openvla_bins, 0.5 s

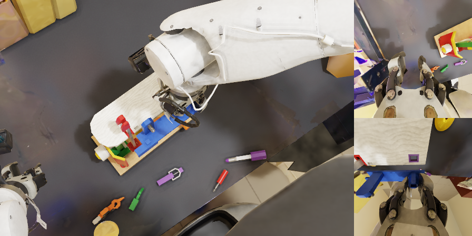R 18 -23 804, 2 31 95, 78 -60 18, 26. L -317 115 823, -12 -24 96, 97 -24 6, 30. Camera 1001, 0 -27 -96

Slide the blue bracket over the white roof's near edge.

122 120 132 128 128 128 0 128 128 128 128 128 128 67
